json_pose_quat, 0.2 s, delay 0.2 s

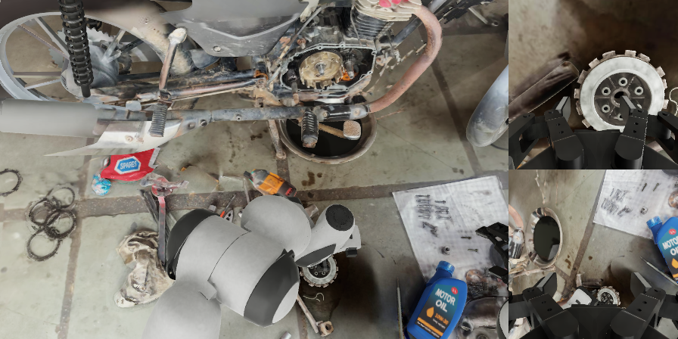R 291 -459 437, 56 10 -83, -75 -38 -55, 85. L 397 -176 45, 0 0 -100, -100 -1 0, 58. Camera 79 53 1233, 46 -3 -89, -3 -100 2
{"right": {"position": [0.291, -0.459, 0.437], "rotation": [0.202, -0.802, 0.520, -0.216], "gripper": 0.085}, "left": {"position": [0.397, -0.176, 0.045], "rotation": [0.001, 0.711, -0.703, 0.002], "gripper": 0.058}}

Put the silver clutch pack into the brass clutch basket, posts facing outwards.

{"left": {"position": [0.399, -0.178, 0.039], "rotation": [-0.001, 0.712, -0.702, 0.003]}}
